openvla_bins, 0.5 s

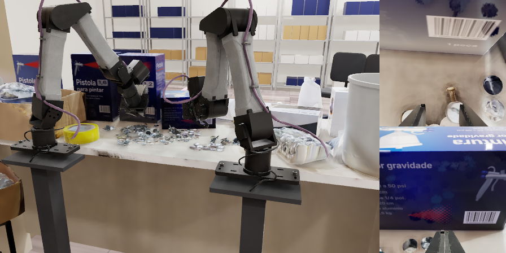R 20 -64 1158, -7 -7 100, 100 -3 7, 0. L -195 -49 1273, 16 53 83, 98 1 -19, 22. Camera 392, 0 -95 -30

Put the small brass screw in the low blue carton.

128 128 128 129 127 127 0 128 128 128 128 128 128 60
